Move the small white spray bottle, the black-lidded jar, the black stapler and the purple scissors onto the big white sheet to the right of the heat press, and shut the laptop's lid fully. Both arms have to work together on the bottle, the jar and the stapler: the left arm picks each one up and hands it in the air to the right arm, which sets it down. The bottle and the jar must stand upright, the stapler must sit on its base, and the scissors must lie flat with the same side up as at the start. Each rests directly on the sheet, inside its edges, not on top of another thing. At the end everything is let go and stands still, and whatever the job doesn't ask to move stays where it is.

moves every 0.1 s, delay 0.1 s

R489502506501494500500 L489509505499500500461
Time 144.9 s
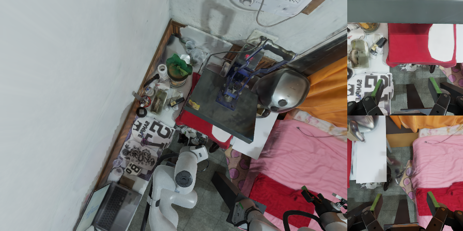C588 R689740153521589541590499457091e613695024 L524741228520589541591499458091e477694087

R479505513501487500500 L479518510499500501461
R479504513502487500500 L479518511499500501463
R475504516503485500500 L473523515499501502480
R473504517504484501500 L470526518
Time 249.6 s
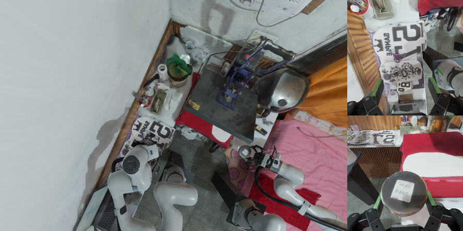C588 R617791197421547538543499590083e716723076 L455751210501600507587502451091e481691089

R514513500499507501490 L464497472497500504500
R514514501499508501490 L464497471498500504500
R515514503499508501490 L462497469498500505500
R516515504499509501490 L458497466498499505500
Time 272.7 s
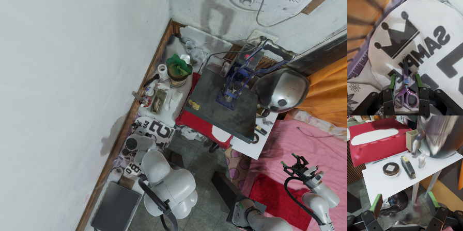C588 R692796187447547571580500560091e703731032 L435829221498600505595500532040e493675176

L504498499500499499461
L507499500500500498477
L508499501500500498490
L507499501501500498490
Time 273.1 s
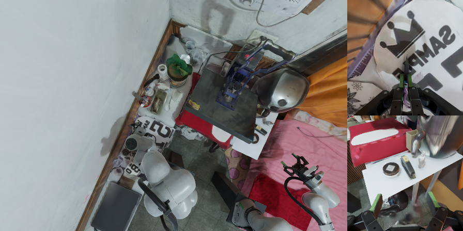C588 R692796187447547571580500560091e703731032 L435829220498600505594501533011e493675175

L505499500501500498490
L503499500
hold
hold
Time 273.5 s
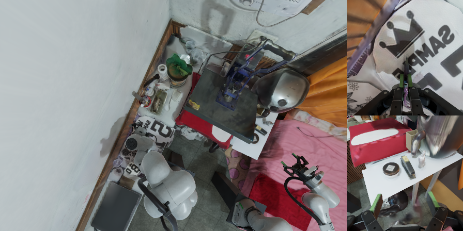C588 R692796187447547571580500560091e703731032 L437829220499600505594499533011e493675174

hold
L498482500
L499465499
L509444503501501500490
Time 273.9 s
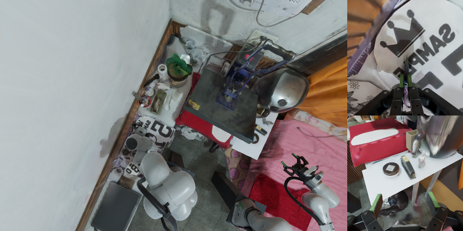C588 R692796187447547571580500560091e703731032 L435826219497600502595502532011e491673169

L523429508504502498490e454489354
L543427515505507497490e460496355
L535435514506506499490e471501379
L540434519507509500490e483507395
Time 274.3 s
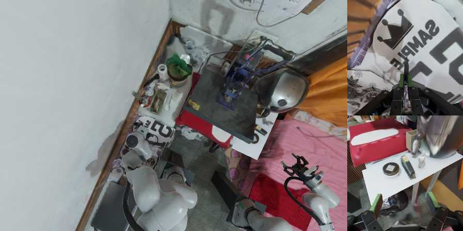C588 R692796187447547571580500560091e703731032 L443815220500600499596500527011e484671147

L542448519506511500490
L545466518503512500490
L545480516500512501490
L532490512498509502490
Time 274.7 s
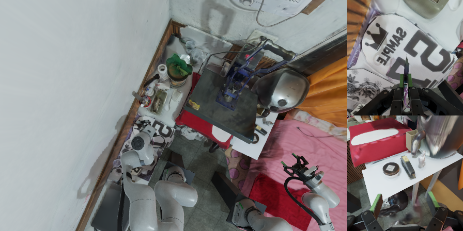C588 R692796187447547571580500560091e703731032 L457801225502600505599497515011e480672126

L531492513498509502490
L534490515498509502490
L540487517498511502490
L533488515499508501490
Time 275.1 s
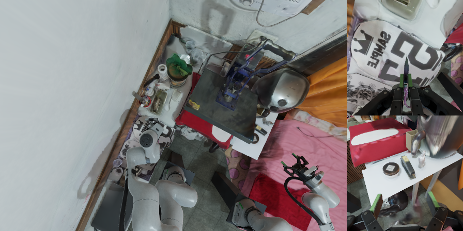C588 R692796187447547571580500560091e703731032 L467799228501600503600499503011e479672125

L536487513499509500490
L538486512499509500490
L545485512498511499490
L538487511499509499490
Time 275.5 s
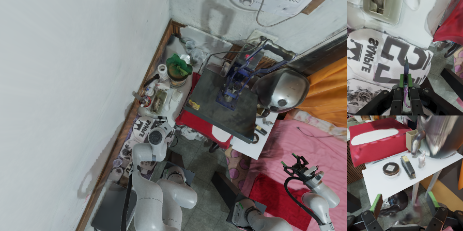C588 R692796187447547571580500560091e703731032 L478797231499600503600501492011e479673125

L540488509499509499490
L542488506498510499490
L548488505498512499490
L541489504498510499490
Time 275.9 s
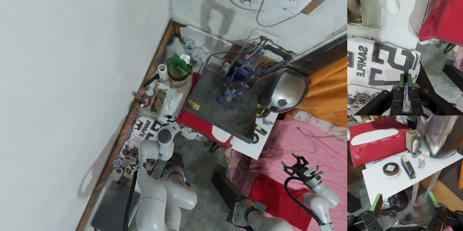C588 R692796187447547571580500560091e703731032 L489794232499600502598501481011e478673126

L542490501499511499490
L544491499498512498490
L550491496498514498490
L542493496498512498490
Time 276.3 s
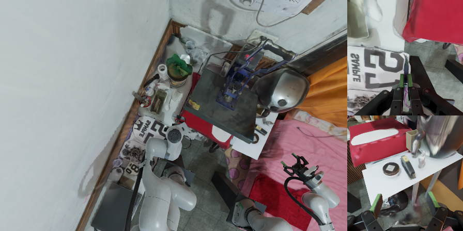C588 R692796187447547571580500560091e703731032 L500792231498600502595502469011e477673126

L543494494499513498490
L544495491498514498490
L550495488498516498490
L542495490498513498490
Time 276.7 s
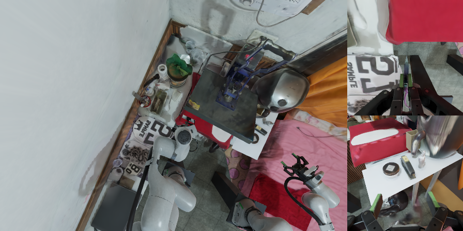C588 R692796187447547571580500560091e703731032 L512792229498600501590502457011e476673127

L542496488498513498490
L543496486498514498490
L548496483498516498490
L541496486498513498490
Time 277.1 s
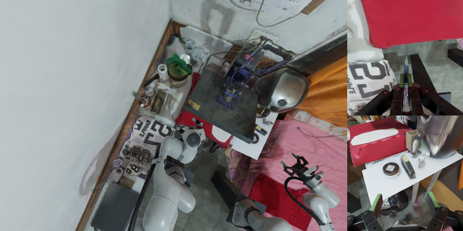C588 R692796187447547571580500560091e703731032 L523791225498600501584502445011e475673129

L542497484498513498490
L543498482498514498490
L547498479498516498490
L540498483498513498490
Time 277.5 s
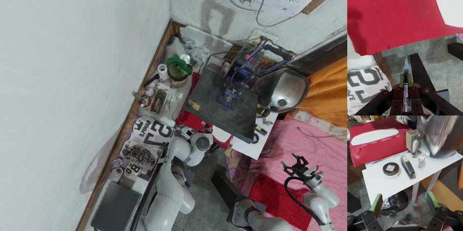C588 R692796187447547571580500560091e703731032 L534791220498600502576502435011e475673130

L541499482498514498490
L542500481498514498490
L547501478498516498490
L540501482498513499490
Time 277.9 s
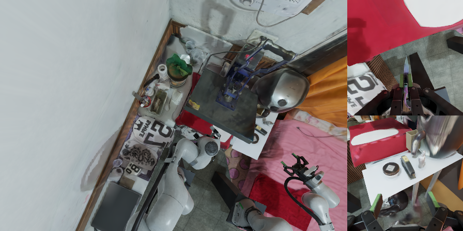C588 R692796187447547571580500560091e703731032 L544791215499600501566502425011e475672132

L541502481498513499490
L543504481498514499490
L548505479498516499490
L541506484498513499490
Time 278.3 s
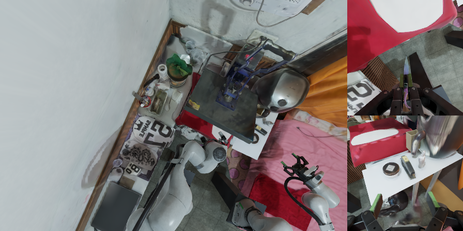C588 R692796187447547571580500560091e703731032 L554790208500600502555502417011e475672135

L543508484498513500490
L545508484497514500490
L551508482497515500490
L544507487498513501490
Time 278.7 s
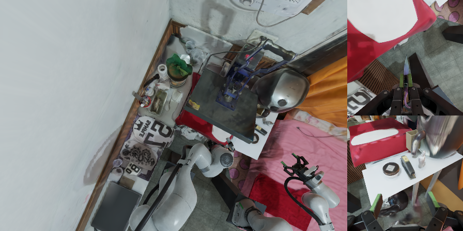C588 R692796187447547571580500560091e703731032 L564791201501600502544501410011e478671138

L547508487498513501490
L549509487498514501490
L554510484498515500490
L546510487498512501490
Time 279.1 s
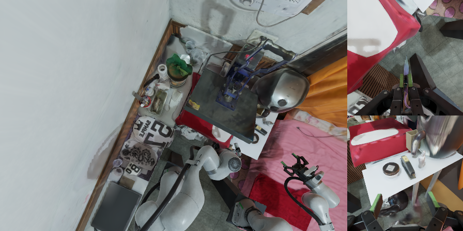C588 R692796187447547571580500560091e703731032 L574792196501600502532502405011e483670141

L548511486497513501490
L550512486497514501490
L556513484497515501490
L548512487498512501490
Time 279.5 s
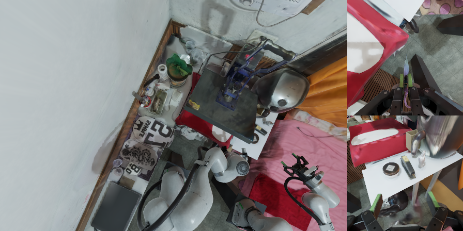C588 R692796187447547571580500560091e703731032 L584793192501600502520502402011e491668145

L550514487498512501490
L552516486498513500490
L557517484497515500490
L549517486497512500490
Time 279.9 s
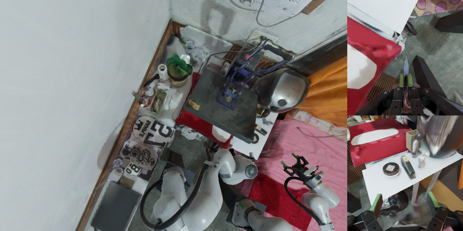C588 R692796187447547571580500560091e703731032 L595794188502600502508502400011e500668147

L551519487498512501490
L553521488498512501490
L558523487497513500490
L550521488497511500490
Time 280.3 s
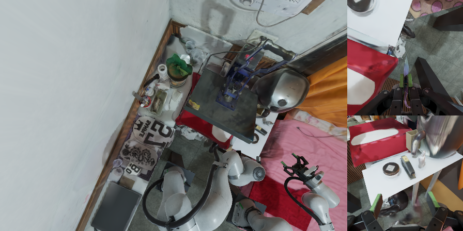C588 R692796187447547571580500560091e703731032 L606796184502600502496502400011e510669148

L551525491497510500490
L553528492497511500490
L557530492497512499490
L549528493497509500490
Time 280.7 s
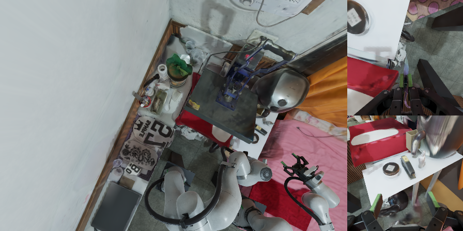C588 R692796187447547571580500560091e703731032 L617800183503600501486502401011e521671150

L550531495497509500490
L551534497497509499490
L555536498497509499490
L555540500497509499490
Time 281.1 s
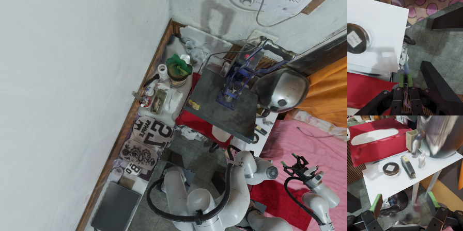C588 R692796187447547571580500560091e703731032 L628805183504600501478502402011e532675151

L556544502496509499490
L550543503496508499490
L547545507496507499490
L545547511496506499490
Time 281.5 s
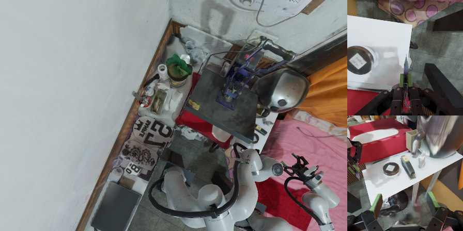C588 R692796187447547571580500560091e703731032 L639812186504600501471502404011e543681154

L537541507496505499490
L533543510496504499490
L530545511496503499490
L525543508496502499490
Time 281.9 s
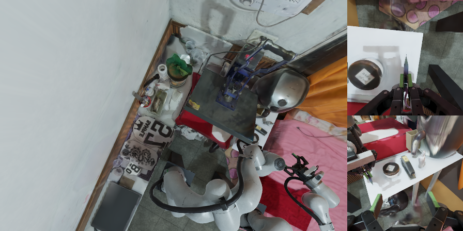C588 R692796187447547571580500560091e703731032 L646820191504600501467502405011e551688157

L521541503496502499490
L517536497496502499490
L515532492496501499490
L513528490496501499490
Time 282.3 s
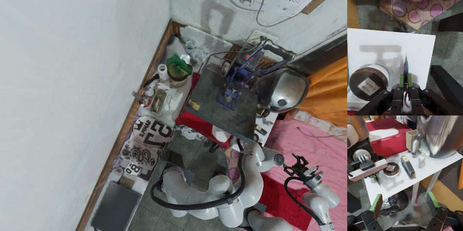C588 R692796187447547571580500560091e703731032 L648826195504600501467502406011e556692159

L512525490496501499490
L511523490496501499490
L511522491496501499490
L511521491496501499518
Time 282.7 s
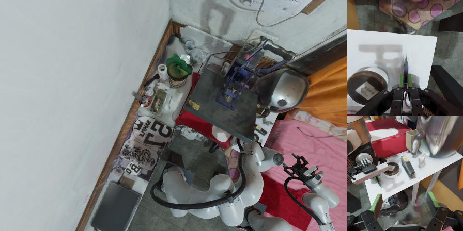C588 R692796187447547571580500560091e703731032 L649827194504600501467502406011e557693159

L511521491496501499518
L510521490496501499518
L510521490496501499507
L508520492497501499500
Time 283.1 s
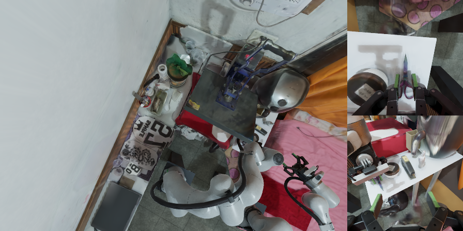C588 R692796187447547571580500560091e703731032 L650828193505600499466501406028e558695160

L505516496
L503509499
L501502500
L500497500
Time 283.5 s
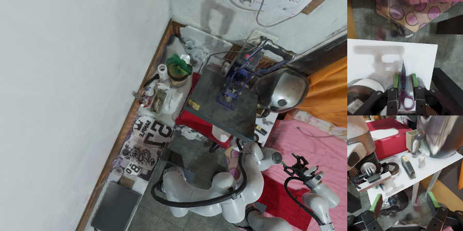C588 R692796187447547571580500560091e703731032 L652833192505600497466499406029e560697160

L498496499
L497497498
L495483492
L493469487
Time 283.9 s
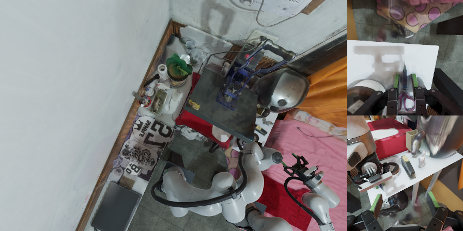C588 R692796187447547571580500560091e703731032 L652833192506600497466499406029e559697160

L488453474
L482442463
L476440455
L473443452501498502500
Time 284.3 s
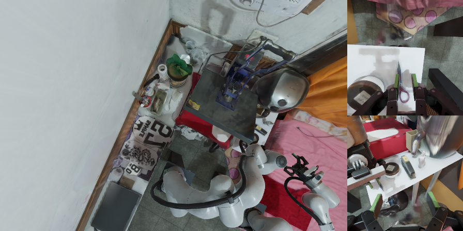C588 R692796187447547571580500560091e703731032 L653819185507600496464498407029e554691157

L474462466501498503500
L477479482502498503500
L481494495503498503500
L485501502503497503500
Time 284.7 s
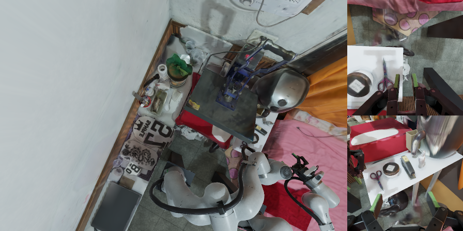C588 R692796187447547571580500560091e703731032 L649809175507600494464497407029e547684153

L488502503503497502500
L490501503503498502500
L492499503503498501500
L495498502
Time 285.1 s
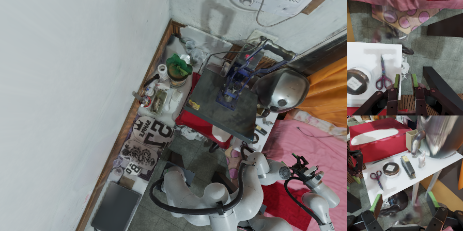C588 R692796187447547571580500560091e703731032 L647811176505600496465498406029e546683153

L497497501
L499497501
hold
hold
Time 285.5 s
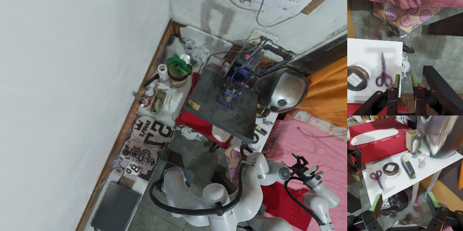C588 R692796187447547571580500560091e703731032 L646809176505600497466499406029e545682152

hold
hold
hold
hold
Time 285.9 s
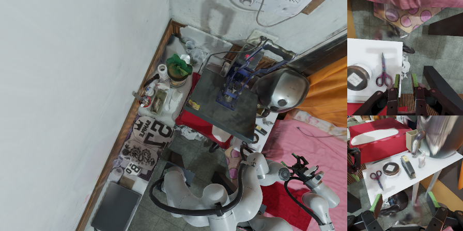C588 R692796187447547571580500560091e703731032 L646809176505600497466499406029e545682152

hold
hold
hold
hold
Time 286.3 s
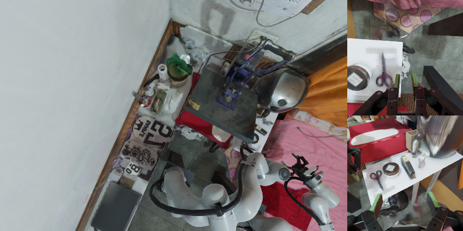C588 R692796187447547571580500560091e703731032 L646809176505600497466499406029e545682152

hold
hold
hold
hold
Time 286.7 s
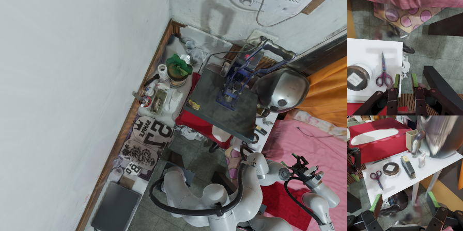C588 R692796187447547571580500560091e703731032 L646809176505600497466499406029e545682152

hold
hold
hold
hold
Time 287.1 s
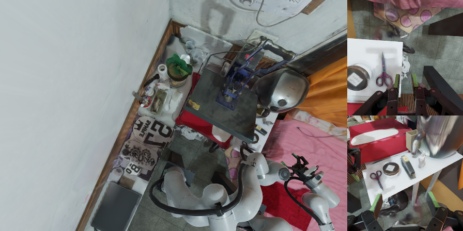C588 R692796187447547571580500560091e703731032 L646809176505600497466499406029e545682152

done
